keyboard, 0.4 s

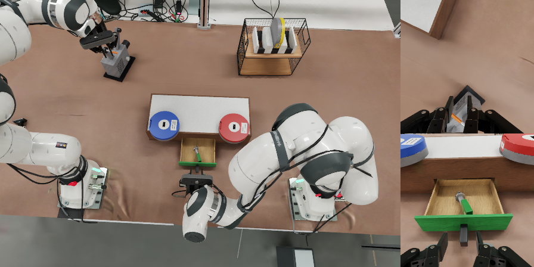R -6 1066 273, 3 62 79, 100 0 -4, 48. L -394 819 736, 0 100 -1, -92 0 -39, 26. Camera 1116, 1 92 40, 100 -1 0

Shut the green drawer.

R> d2 f3 w11 i2 x1 L> x1
